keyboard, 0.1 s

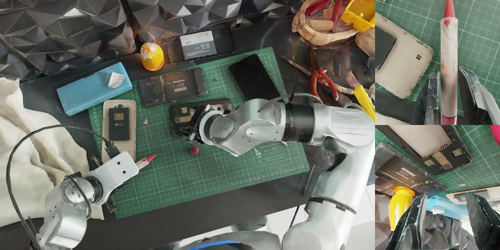R 3 748 139, -44 85 30, -47 6 -88, 37. L -132 782 28, 42 87 27, 55 0 -84, 15. Camera 822, 0 99 17, 100 0 0

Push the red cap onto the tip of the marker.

R> d4 f1 s8 q2 l1 x1 L> x15
